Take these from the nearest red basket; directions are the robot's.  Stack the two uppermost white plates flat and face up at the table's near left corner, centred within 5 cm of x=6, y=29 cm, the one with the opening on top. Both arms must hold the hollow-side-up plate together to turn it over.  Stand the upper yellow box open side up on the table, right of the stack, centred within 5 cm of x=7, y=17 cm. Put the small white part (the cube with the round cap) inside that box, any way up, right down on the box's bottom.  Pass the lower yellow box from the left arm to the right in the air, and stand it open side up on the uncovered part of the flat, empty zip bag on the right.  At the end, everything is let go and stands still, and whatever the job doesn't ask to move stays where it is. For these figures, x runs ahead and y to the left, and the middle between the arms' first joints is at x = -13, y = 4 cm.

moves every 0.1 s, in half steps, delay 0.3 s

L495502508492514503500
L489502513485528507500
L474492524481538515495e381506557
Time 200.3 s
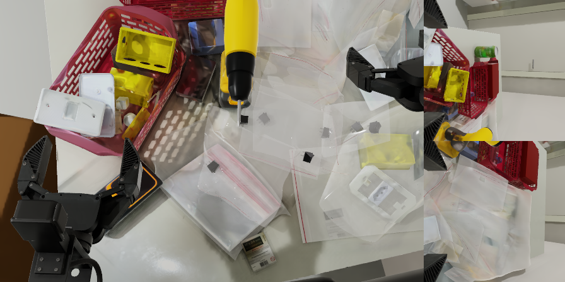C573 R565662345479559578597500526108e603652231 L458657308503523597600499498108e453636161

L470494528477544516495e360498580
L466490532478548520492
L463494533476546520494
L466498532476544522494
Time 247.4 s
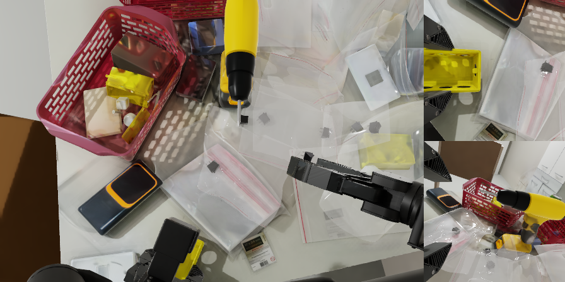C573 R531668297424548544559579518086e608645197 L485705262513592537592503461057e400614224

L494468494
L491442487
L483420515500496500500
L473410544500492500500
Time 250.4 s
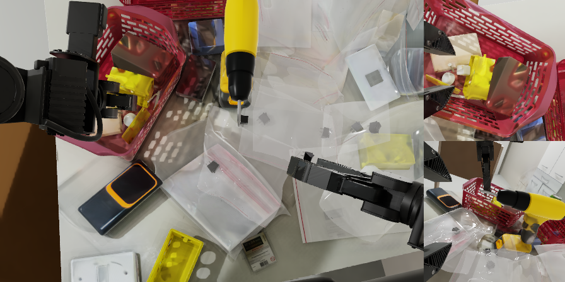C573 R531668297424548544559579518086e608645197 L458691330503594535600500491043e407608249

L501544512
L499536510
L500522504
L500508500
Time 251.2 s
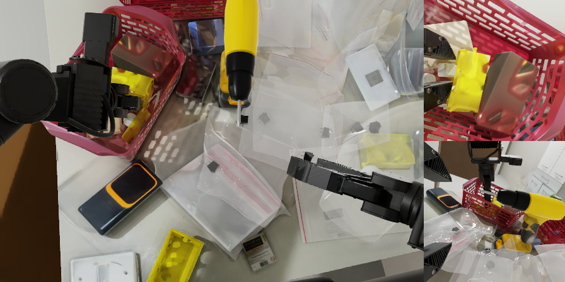C573 R531668297424548544559579518086e608645197 L458705334503594534600500492033e413613253

L500502500500500500467
L500500500500500500476
L500500500500500500481
L500500500500500500481
L500500500500500500481
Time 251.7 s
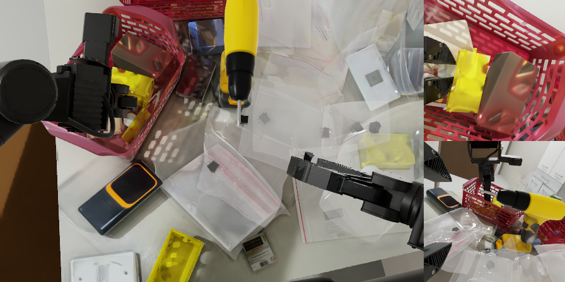C573 R531668297424548544559579518086e608645197 L458705334503594534600500492019e413613253

L495476490
L491450481
L488408479
L491380479
L495386486
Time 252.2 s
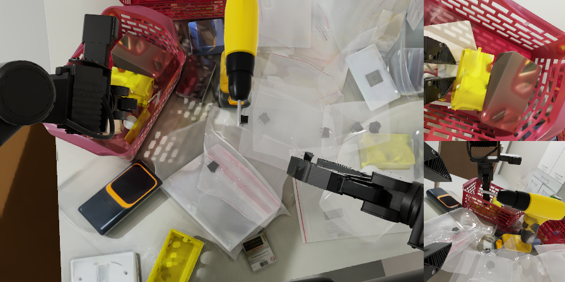C573 R531668297424548544559579518086e608645197 L458703332503594533600500492019e411611252

L497406490
L496448496
L496478504e498502494
L498494502e500508496
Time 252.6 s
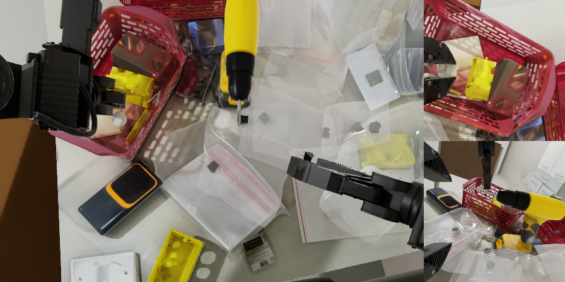C573 R531668297424548544559579518086e608645197 L457681327503594533600500492019e405605248

hold
hold
hold
L509496483508512497490
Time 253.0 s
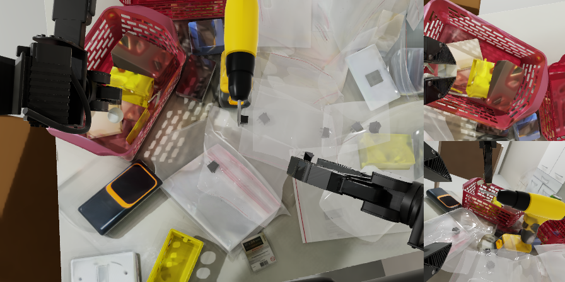C573 R531668297424548544559579518086e608645197 L457679327503594534600500492019e404604245

L519496463517522491490
L527496438521534488490
L536496424525540486490
L538494417527542486490
L541496413527544486490
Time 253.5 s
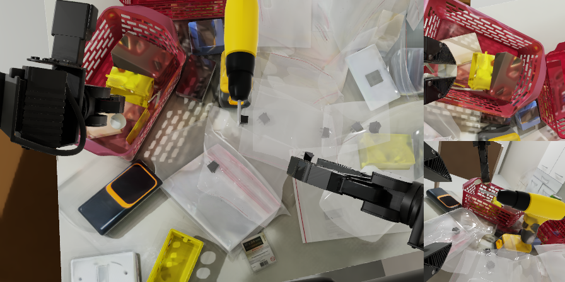C573 R531668297424548544559579518086e608645197 L460678321514589543597496477019e400601237

L539500409525546486490
L537508400521546488490
L534514394515548491490
L534518392511550493490
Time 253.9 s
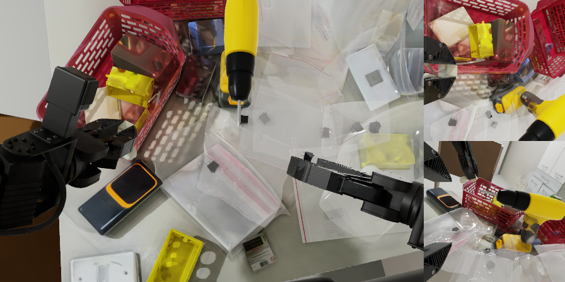C573 R531668297424548544559579518086e608645197 L468675307538576553584495446019e393594218

L528522392506550498490
L526528390502552504490
L522530391497552508490
L518532395495550510490
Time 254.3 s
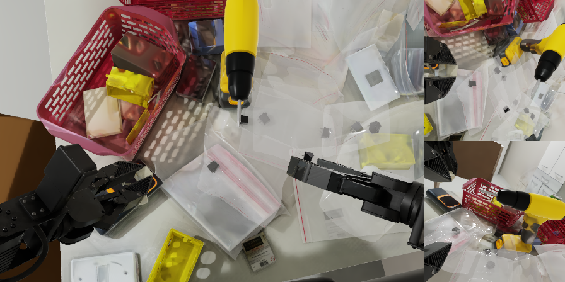C573 R531668297424548544559579518086e608645197 L475678287559568543559500419019e392586206

L514526415495540510490
L513520433495532508490
L507510462498518504490
L505504486
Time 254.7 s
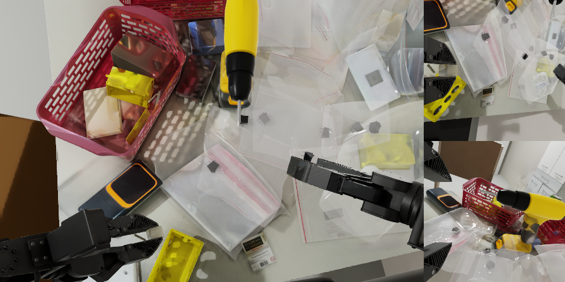C573 R531668297424548544559579518086e608645197 L479683268566573520527501404019e392584204

L502500496
hold
hold
hold
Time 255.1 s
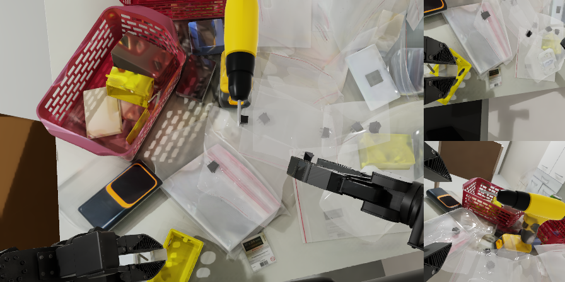C573 R531668297424548544559579518086e608645197 L480685263566574514520501402019e392585204

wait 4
L522510504
L544518505
L548526506
L536534505
L516542503
L506542500
